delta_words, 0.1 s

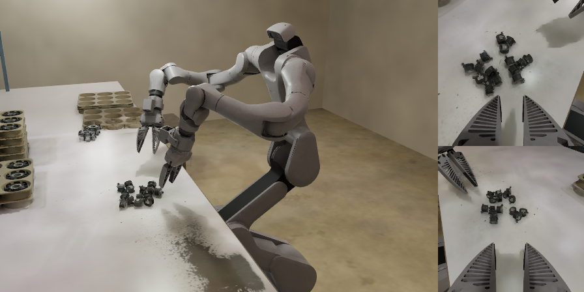R -308 706 1888, -11 78 -62, -98 0 17, 59. L -195 734 1623, -33 91 26, 59 -2 81, 45. Base. Camera 820, 0 34 94, 100 0 0

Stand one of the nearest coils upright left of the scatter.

R right 0 tipaway 0 open 1 L left 19 up 7 away 7 tipnear 3 ccw 5 tipright 3 open 1 B500500500
